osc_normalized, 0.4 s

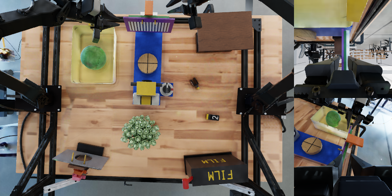R 302 -69 218, -4 76 -65, 94 25 23, 14. L 300 129 126, -2 -89 -45, 100 -2 0, 14. Camera -14 -5 737, 3 2 -100, 2 -100 -2

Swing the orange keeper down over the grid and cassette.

[0.108, 0.080, -0.017, 0.110, 0.127, -0.046, 0.80, 0.000, 0.000, 0.000, 0.000, 0.000, 0.000, 0.64]
